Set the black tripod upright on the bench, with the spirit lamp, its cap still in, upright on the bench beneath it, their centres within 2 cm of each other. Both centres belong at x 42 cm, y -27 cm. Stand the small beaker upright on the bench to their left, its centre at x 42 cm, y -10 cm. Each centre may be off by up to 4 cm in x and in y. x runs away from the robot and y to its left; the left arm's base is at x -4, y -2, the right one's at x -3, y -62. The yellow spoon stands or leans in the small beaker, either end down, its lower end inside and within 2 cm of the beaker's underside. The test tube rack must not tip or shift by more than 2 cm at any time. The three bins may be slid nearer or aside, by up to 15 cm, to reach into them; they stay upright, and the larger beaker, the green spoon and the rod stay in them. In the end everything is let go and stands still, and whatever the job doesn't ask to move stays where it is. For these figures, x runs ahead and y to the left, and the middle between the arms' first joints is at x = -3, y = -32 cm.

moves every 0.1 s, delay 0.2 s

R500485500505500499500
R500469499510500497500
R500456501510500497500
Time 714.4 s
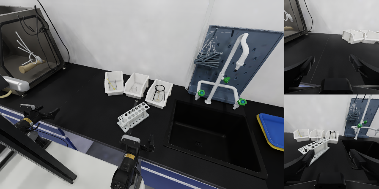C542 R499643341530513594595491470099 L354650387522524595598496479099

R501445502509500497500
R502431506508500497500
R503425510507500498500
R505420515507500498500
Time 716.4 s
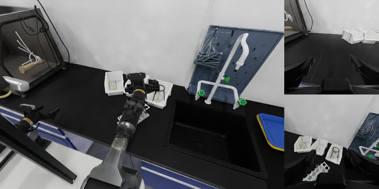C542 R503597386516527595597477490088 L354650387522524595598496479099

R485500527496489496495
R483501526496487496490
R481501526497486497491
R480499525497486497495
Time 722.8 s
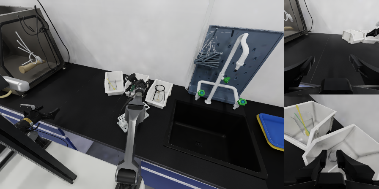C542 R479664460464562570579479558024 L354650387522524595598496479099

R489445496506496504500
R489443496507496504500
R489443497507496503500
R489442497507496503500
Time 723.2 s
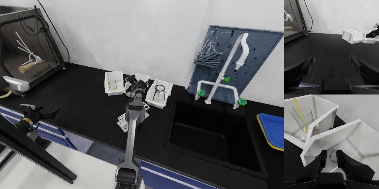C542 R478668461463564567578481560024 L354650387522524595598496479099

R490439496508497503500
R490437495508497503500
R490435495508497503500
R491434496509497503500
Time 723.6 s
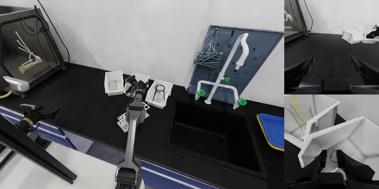C542 R477671461463565566577482561024 L354650387522524595598496479099

R491434496509497504500
R491434496509497504500
R491434496509497503500
R491434496509497503500
R491433496509497504500
R491434496509497503500
R491433496509497503500
R491433496509497503500
R491433496509497504500
R491434495509497504500
R491433495509497503500
R491434495509497503500
R491433496509497504500
R491434496509497504500
R491433495509497504500
R491433495509497503500
R491434495509497503500
R491433496509497504500
R491433496509497504500
R491433495509497504500
R491433495509497503500
R491435496508497503495
R491437496508497504495
R491428494510497504490
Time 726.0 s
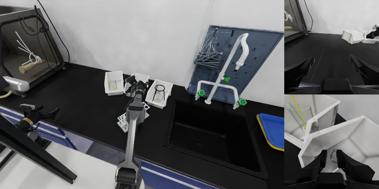C542 R477671461463565566577482561023 L354650387522524595598496479099

R491428494510497504490
R492428494510497503492
R492427495511497503495
R493427495511497503495
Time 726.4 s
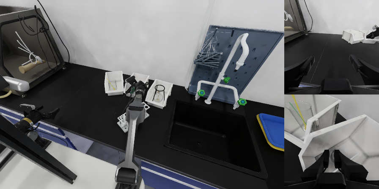C542 R477672461462565566577483561009 L354650387522524595598496479099

R493427496511498503495
R493427496511498504495
R493428496510498504505
R493428496510498503500
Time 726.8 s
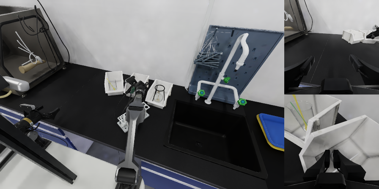C542 R477671461462565566577483561006 L354650387522524595598496479099

R493427496510498503500
R493427496511497503500
R493428496511497503500
R493428496510497503500
R493427496510498503500
R500500500500500500500
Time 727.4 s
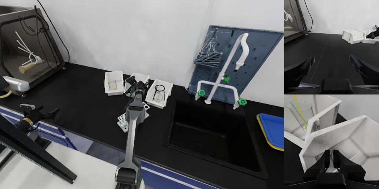C542 R477671461462565566577483561006 L354650387522524595598496479099

hold
R499490499
R496489493498498501500
R495490491497497502500
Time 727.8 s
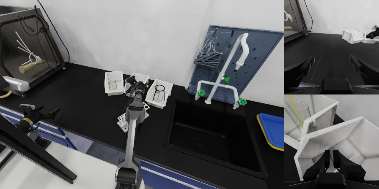C542 R478671463465563569578480559006 L354650387522524595598496479099

R495490491497497502500
R495490490497497502500
R496490490497497502500
R496490490497497502500
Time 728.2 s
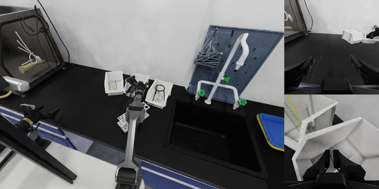C542 R478671464465563570579479558006 L354650387522524595598496479099

R495490490497497502500
R495490490497497502500
R495490490497497502500
R495490490497496502500
R495490489497496502500
R495490489497496502500
R495490489497497502500
R495490489497497502500
R495490489496497502500
R495490488496496502500
R495490488496496502500
R495490488496496502500
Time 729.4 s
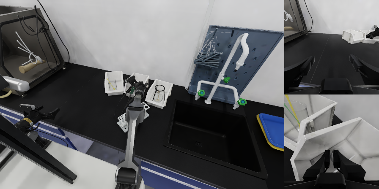C542 R478671464466562571579478557006 L354650387522524595598496479099

R494490488496496502500
R495490488496496502500
R495490488496496502500
R494490488496496502500
R495490488496496502500
R494490488496496502500
R494490488496496502500
R494490488496496502500
R495490488496496502500
R494490488496496502500
R494490488496496502500
R496481492499497502500
R499472495502498502500
R498473494502498502500
R498474494
R497474493501498502500
R497475492500497502500
R497475492500497502500
R496475492500497502500
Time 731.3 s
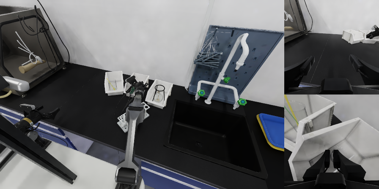C542 R479671465467561572579477556006 L354650387522524595598496479099

R496474492500497502500
R497474492500497502500
R496474492500497502500
R496475492500497502500
R496475492500497502500
R496474492500497502500
R496474492500497502500
R496474492500497502500
R496474492500497502500
R496475492500497502500
R496474492500497502500
R496474492500497502500
R496474492500497502500
R496474492500497502500
R496474492500497502500
R496475492500497502500
R496475492500497502500
R496455495504497502500
R496436498509497502500
R496429499510497502500
R495423499512496502500
R495424498511497503500
R496426497511497503500
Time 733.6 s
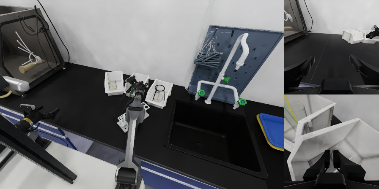C542 R479671465467561572579477556006 L354650387522524595598496479099

R496427497510498503500
R496427497510498503500
R496427497510498503500
R496428496510497503500
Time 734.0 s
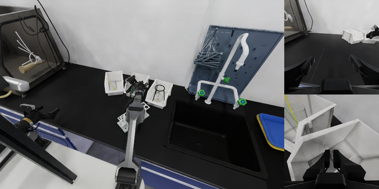C542 R478671466466561572579476557006 L354650387522524595598496479099

R496428496510497503500
R496429496510498503500
R496428496510498503500
R496428496510498503500
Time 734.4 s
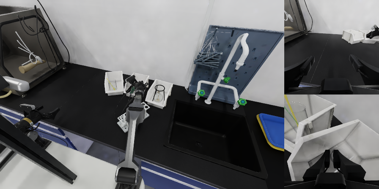C542 R478671466466561572579476557006 L354650387522524595598496479099

R496428497510498503500
R496428497510498503500
R496428497510498503500
R500500500500500500500
hold
R499488499
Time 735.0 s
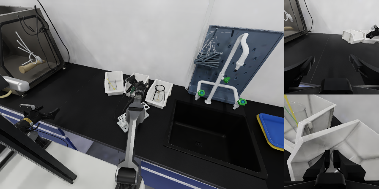C542 R478671466466561572579476557006 L354650387522524595598496479099

R496487494
R496487492498497502500
R496487492498497502500
R495487492498497501500
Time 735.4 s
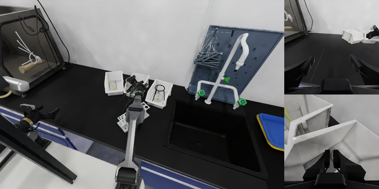C542 R479671468469558575580473554006 L354650387522524595598496479099

R495487492498497501500
R496487492498497502500
R496487492498497502500
R495487492498497501500
R495487492498497501500
R496487492498497502500
R496487492498497502500
R496487492498497501500
R495487492498497501500
R496487492498497502500
R495487492498497502500
R496487492498497501500
R496487492498497501500
R496487492498497502500
R496487492498497502500
R496487492498497501500
R495487492498497501500
R496487492498497502500
R496487492498497502500
R496487492498497501500
R496487492498497501500
R496487492498497502500
R495487492498497502500
R495487492498497501500
R496462492502496501500
R496437492505496501500
R496441492505496501500
R496444492504497502500
R496445493505497502500
R496444493505497502500
R496444493505497502500
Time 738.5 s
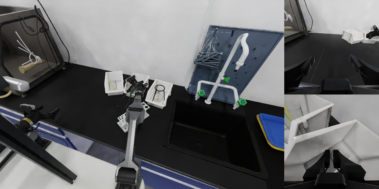C542 R479671468469559574579473554006 L354650387522524595598496479099

R496445493505497502500
R495445493505497502500
R495444493505497502500
R496444493505497502500
R495444493505497502500
R495445493505497502500
R495444493505497502500
R495444493505497502500
R495445493505497502500
R495445493505497502500
R495445493505497502500
R495444493505497502500
R495444493505497502500
R496446494506497502500
R497446496506498502500
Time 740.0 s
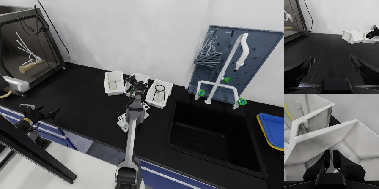C542 R479671467469560573579474555006 L354650387522524595598496479099

R498446496507498502500
R497446496507498502500
R498446497507498502500
R498446497507499502500
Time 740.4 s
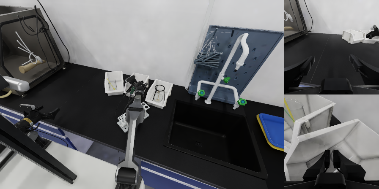C542 R479671466468561573579474556006 L354650387522524595598496479099

R498446497507499502500
R497425495510498503500
R497425496510498503500
R497428496510499502500
R498429498510499502500
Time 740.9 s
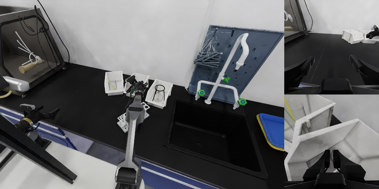C542 R479671466468561572579475557006 L354650387522524595598496479099

R497409496513500503500
R497410496513499503500
R497415497513499503500
R498424497512499502500
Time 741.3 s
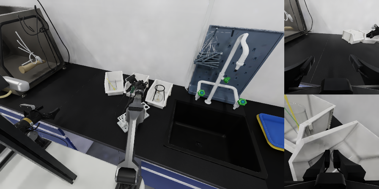C542 R479668466467561572579475557006 L354650387522524595598496479099

R497410493511502507500
R498411493511502507500
R498414494511501506500
R499422495512500503500
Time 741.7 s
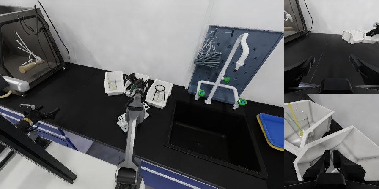C542 R478663465467559573580477555006 L354650387522524595598496479099

R499429495511500502500
R498413491511502506500
R498413491511502506500
R498416491512501505500
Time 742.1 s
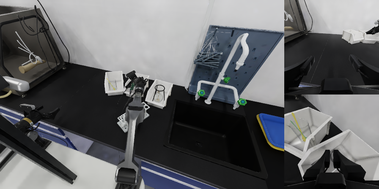C542 R478659466466558574581479554006 L354650387522524595598496479099

R498422493512500503500
R499429493511500502500
R498417489510504509500
R498418489510503508500
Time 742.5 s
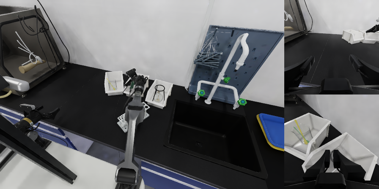C542 R478654465466557575583481552006 L354650387522524595598496479099

R498421490511502506500
R498427491511500503500
R497417487510504509500
R497418487510503509500
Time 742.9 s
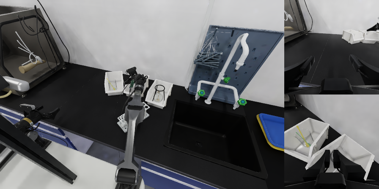C542 R478650465466555576586485549006 L354650387522524595598496479099

R497421488511502507500
R497427489511500503500
R492421477508504506500
R492423477507504506500
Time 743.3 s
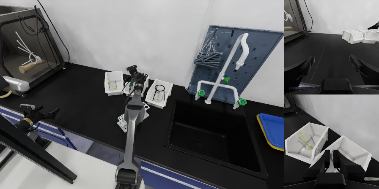C542 R478646464466554577589490545006 L354650387522524595598496479099

R493424481509503505500
R495428489512501503500
R489423477509504506500
R489427478508503506500
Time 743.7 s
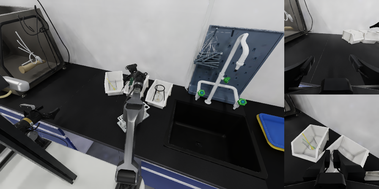C542 R478642461468555577591494542006 L354650387522524595598496479099

R492428482510503505500
R490428474510503503500
R486433462506504503500
R489436468507504503500
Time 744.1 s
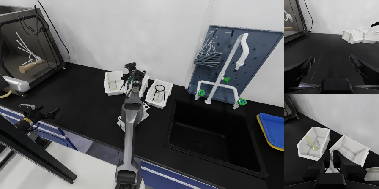C542 R476638457468556576592499539006 L354650387522524595598496479099

R490434471508504503500
R487437465508504503500
R485442456506504503500
R486443456507504503500
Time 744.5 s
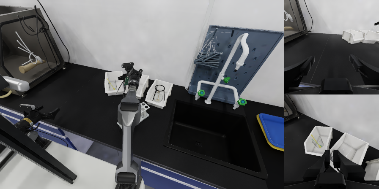C542 R472634449471560575594502535006 L354650387522524595598496479099

R485448456507504502500
R483455456506504501500
R484460459505503501500
R483463459505502501500
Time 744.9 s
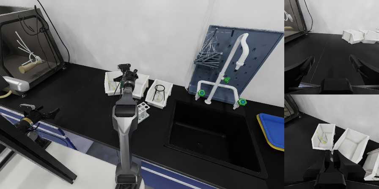C542 R468631436473563573595504531006 L354650387522524595598496479099

R482466459505502501500
R484467461505502501500
R483469462506502501500
R482472461506501501500
